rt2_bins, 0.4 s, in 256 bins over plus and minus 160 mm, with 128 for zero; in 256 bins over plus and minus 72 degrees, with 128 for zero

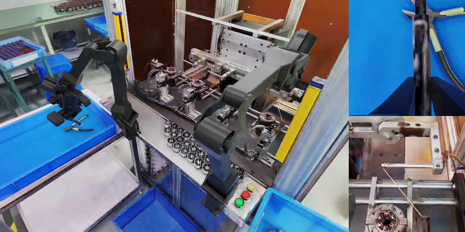R 355 -220 395, 76 2 -65, 2 -100 0, 86. L -142 491 133, -9 38 -92, 97 25 1, 9. Camera -338 -377 785, 54 54 -65, 71 -71 0

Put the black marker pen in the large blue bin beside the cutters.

0 128 128 128 128 128 128 0 90 138 63 127 128 149 255
